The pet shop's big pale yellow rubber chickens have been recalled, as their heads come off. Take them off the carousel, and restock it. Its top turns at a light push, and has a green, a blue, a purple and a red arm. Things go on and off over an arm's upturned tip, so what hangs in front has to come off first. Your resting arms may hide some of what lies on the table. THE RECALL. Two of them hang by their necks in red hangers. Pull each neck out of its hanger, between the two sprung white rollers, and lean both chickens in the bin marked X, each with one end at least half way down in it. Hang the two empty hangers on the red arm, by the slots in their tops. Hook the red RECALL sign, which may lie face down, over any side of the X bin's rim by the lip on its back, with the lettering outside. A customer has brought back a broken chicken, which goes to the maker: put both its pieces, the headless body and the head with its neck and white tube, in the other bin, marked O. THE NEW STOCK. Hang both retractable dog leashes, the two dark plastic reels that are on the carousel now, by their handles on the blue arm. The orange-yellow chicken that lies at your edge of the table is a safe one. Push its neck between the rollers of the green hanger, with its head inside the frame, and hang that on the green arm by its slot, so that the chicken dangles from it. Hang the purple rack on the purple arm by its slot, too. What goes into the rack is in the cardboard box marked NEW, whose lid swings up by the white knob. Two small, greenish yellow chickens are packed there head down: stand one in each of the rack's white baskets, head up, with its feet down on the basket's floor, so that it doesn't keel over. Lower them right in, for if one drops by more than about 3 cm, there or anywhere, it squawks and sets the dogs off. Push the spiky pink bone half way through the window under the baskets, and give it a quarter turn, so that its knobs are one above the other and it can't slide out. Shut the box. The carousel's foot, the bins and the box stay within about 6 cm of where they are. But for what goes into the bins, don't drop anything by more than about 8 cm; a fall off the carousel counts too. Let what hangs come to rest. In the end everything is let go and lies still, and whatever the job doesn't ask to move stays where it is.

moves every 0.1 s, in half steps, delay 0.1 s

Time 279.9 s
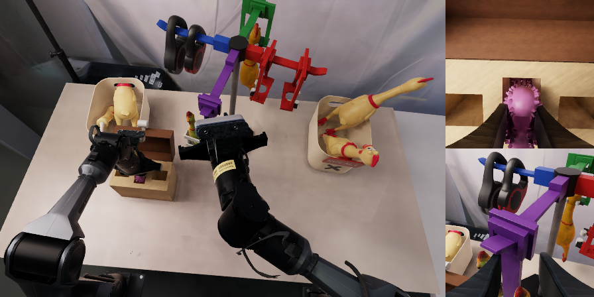C564 R497618319482531593598497519031 L437695319500599511600501491025

R519488482
R517490485
R515492485
R511494487
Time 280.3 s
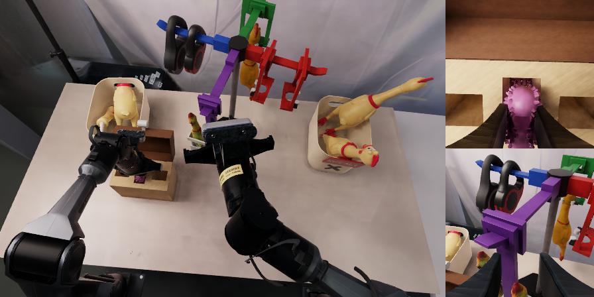C564 R500616317483531594598498519031 L437695319500599511600501491025

R509494491
R506496496
R504496498
R504496500
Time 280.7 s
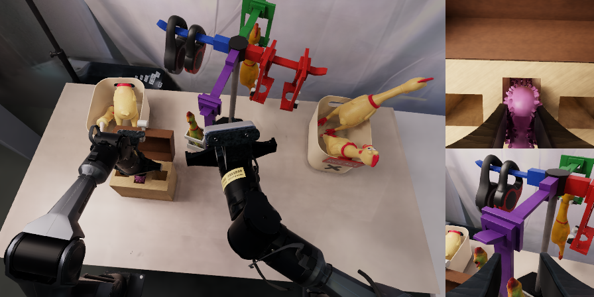C564 R500616316483531594598498519031 L437695319500599511600501491025

R504496500
R504496500
R502496500
hold
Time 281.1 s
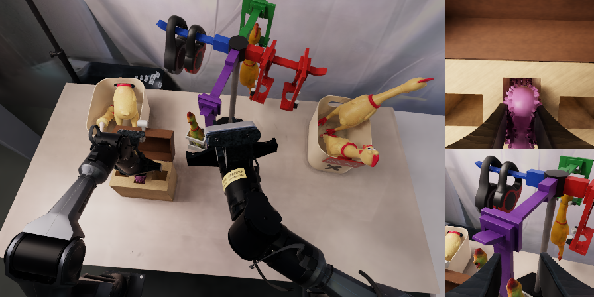C564 R501616316483530594598498519031 L437695319500599511600501491025

hold
hold
R513496489500494500529 L500486494506500500490
R524494478500488498529 L499472490512500499490
R534496469498476498516 L498460480524500498490
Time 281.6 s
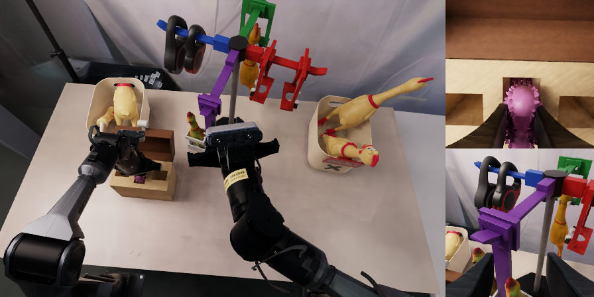C564 R503615314481530594598498520058 L437694318501599512600501491025

R537498465498468498500 L496454472534500497490
R536512471496462498500 L496442470542500497490
R532522475496460498500 L496432470546500496490
R523528484498462498500 L496422470546500496490
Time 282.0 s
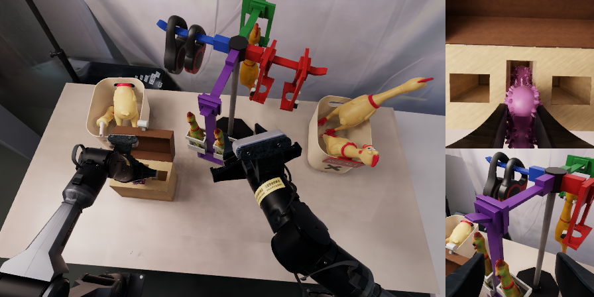C564 R511616309466533588593497537059 L436685313503595531600500491025

R515532489498464498500 L498418474546500498490
R505522494500472500500 L499436482534500499490
R504518496500476502500 L503448484534506501490
R504518498500476502500 L507456481536512501490
